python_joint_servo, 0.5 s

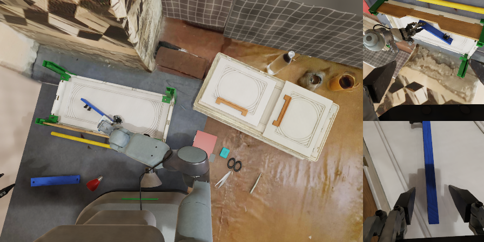R joints -27 87 -63 61 56 -25 19, 402 199 47, 36 44 -83, 80 -59 3, 51. L joints 46 28 69 -100 80 29 -54, 153 470 363, 54 -53 -65, 28 84 -46, 101. Camera 303 -199 1137, 9 2 -100, 0 -100 -2
right.servo_j([-0.469, 1.510, -1.092, 1.071, 0.975, -0.443, 0.326])
right.gripper.move(0.051)
left.servo_j([0.811, 0.486, 1.203, -1.745, 1.396, 0.503, -0.940])
left.gripper.move(0.101)

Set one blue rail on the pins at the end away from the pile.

right.servo_j([-0.450, 1.553, -1.132, 0.999, 1.010, -0.413, 0.313])
right.gripper.move(0.011)
